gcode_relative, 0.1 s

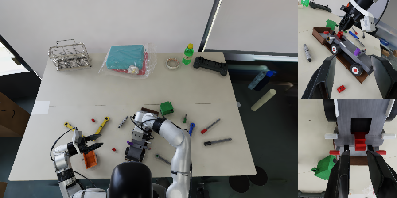R 346 -30 94, 24 -8 -97, 33 95 0, 23. L 254 177 135, 34 -94 -6, -85 -34 41, 48. Camera -5 -37 995, 48 -2 -88, -3 -100 1

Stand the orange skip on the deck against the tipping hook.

T1 G91 G1 X-3.4 Y-12.6 Z5.8 A5.0 B5.0 C-7.4 S22.2
T2 G91 G1 X-4.8 Y3.7 Z-3.6 A6.7 B-3.8 C-4.6 S50.3
